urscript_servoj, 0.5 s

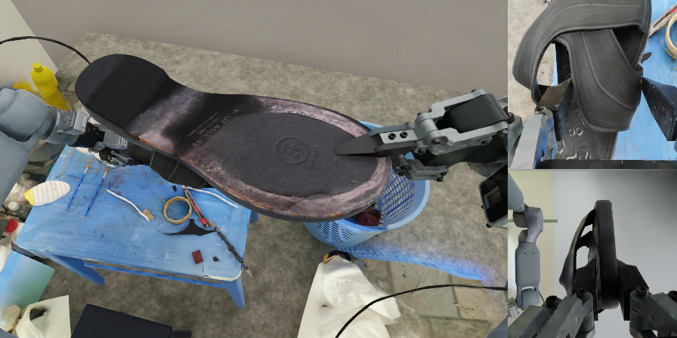R joints 12 52 12 103 49 24 -69, 254 -15 651, -34 94 7, -3 -9 100, 15. L joints 145 13 -112 -76 -31 -8 72, 530 402 145, 30 -51 -81, -94 -5 -32, 57. Camera 105 36 866, 50 8 -86, 15 -99 0
servoj([0.2177, 0.9121, 0.2163, 1.8014, 0.8528, 0.4253, -1.2085]) # right
rq_move(217) # right
servoj([2.5330, 0.2314, -1.9598, -1.3349, -0.5376, -0.1332, 1.2521]) # left
rq_move(112) # left

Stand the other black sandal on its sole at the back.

rq_move(255) # right
servoj([2.5838, 0.4260, -1.9483, -1.1618, -0.5555, -0.2036, 1.2230]) # left
rq_move(215) # left
